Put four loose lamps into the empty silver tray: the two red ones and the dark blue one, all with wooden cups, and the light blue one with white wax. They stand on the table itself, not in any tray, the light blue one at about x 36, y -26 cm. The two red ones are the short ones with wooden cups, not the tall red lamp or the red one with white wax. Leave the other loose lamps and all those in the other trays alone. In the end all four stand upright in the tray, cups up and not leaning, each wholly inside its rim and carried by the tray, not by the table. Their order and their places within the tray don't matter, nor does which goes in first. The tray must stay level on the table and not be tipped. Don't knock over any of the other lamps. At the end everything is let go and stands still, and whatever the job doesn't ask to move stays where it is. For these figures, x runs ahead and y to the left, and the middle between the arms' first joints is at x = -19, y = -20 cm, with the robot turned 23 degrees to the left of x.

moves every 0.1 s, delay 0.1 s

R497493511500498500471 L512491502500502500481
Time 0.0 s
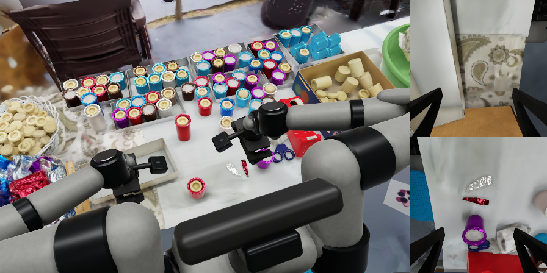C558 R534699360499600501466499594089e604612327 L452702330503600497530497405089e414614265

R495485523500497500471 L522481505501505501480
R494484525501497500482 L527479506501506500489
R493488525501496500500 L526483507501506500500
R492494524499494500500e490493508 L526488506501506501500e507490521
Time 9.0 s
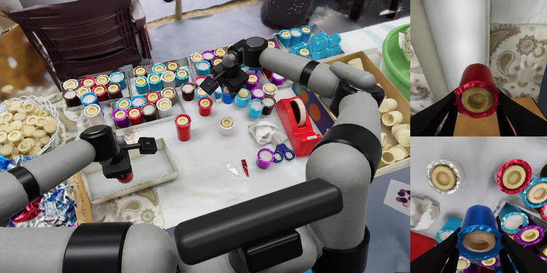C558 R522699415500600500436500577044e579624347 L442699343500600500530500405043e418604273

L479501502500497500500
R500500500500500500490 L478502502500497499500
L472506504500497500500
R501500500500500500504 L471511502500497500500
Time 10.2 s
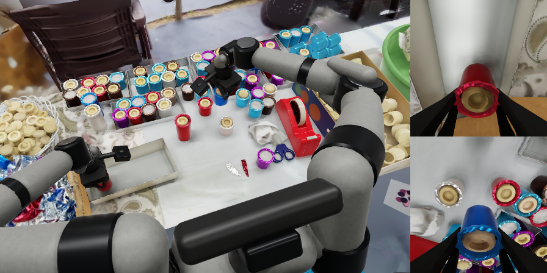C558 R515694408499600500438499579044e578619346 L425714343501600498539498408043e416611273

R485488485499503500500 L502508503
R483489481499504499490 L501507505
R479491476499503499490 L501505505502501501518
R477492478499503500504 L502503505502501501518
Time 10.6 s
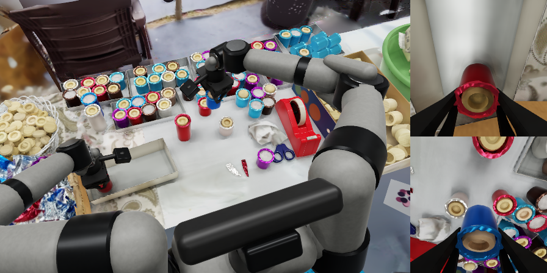C558 R508690402499600500442500581044e577617346 L424717343501600498539498408045e416613274

R478495478499504500500 L502501504501501500513
R479498478500504499490 L501501503
R478500477500503499490 L502500503
R477500477499503500504 L501501503
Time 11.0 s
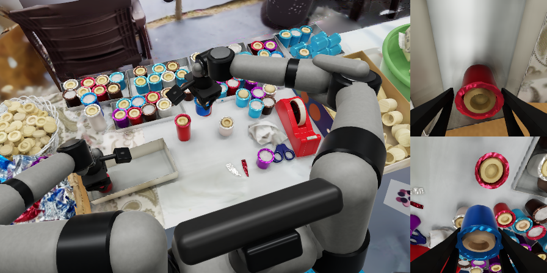C558 R500688394500600500446500584044e574616347 L424717344501600499539499408059e416613274

R480499481499503500500 L501485502
R483500483500503500490e487496502 L500470501
R486500485e488496502 L499462501
R485499486501502500504 L494461499501499501530
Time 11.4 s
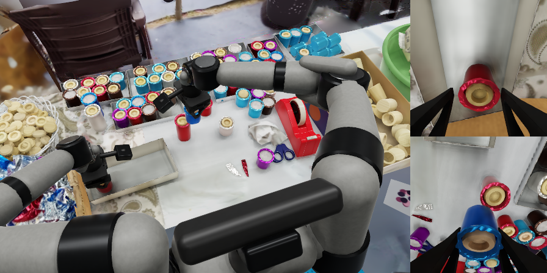C558 R493688387500600499449501586044e569616348 L426713344501600499537498407059e416611274

R484499486501503500500 L495462495500499501530
R484500486500503500490 L495463495500500500518
R484501484 L493462494
R485501485500503500504 L492463491
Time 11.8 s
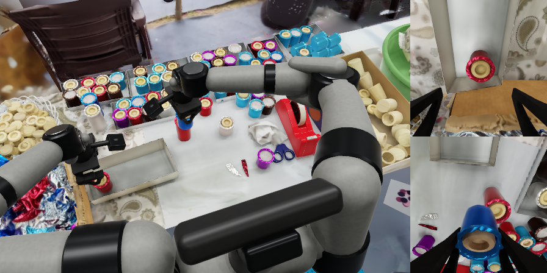C558 R488688382500600499452501588044e565616349 L424699344500600500537500407088e417603268

R486501485 L493464492
R483501482500503500490 L488473485
R480502480500503500490 L483479479
R475507476500503500504 L477485473
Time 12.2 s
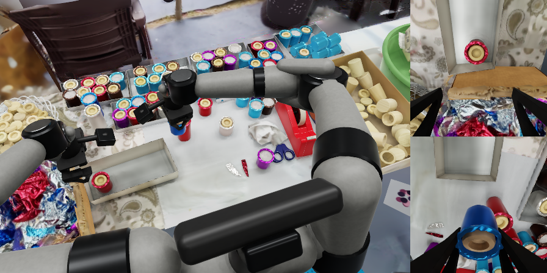C558 R481688376500600499456501590044e559618350 L420686340500600500537500407088e419596259

R473512474500503500500 L476490471
R473515472500503500490 L477492470
R485512482 L485494481
R489514488500502499504 L486494483
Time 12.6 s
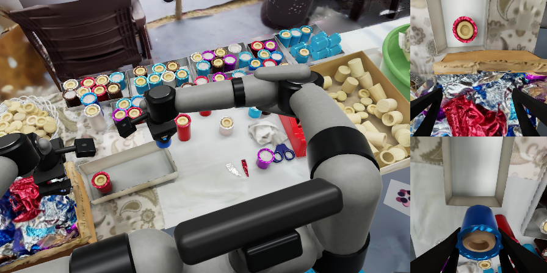C558 R471691366499600499459501591044e550622350 L411682329501600500538500407088e421593249

R490519491501503499500 L487495482
R489525490501503500490 L481494476
R491529490 L480493476
R497530497501501499504 L479493477
